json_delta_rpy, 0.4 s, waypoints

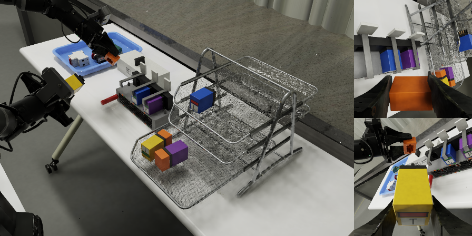R 239 -17 215, 79 56 -25, 29 -70 -66, 36. L 442 90 212, 46 -63 -63, -15 -75 65, 46. Camera 4 -789 704, 49 63 -61, 79 -61 1

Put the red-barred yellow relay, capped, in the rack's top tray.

{"right": {"position": {"x": 9.4, "y": -1.4, "z": -12.3}, "rotation": {"roll": -1.7, "pitch": -0.6, "yaw": -2.6}, "grip": 0.20}, "left": {"position": {"x": -41.9, "y": -19.6, "z": 18.8}, "rotation": {"roll": -10.3, "pitch": 17.0, "yaw": 3.8}, "grip": 0.30}}
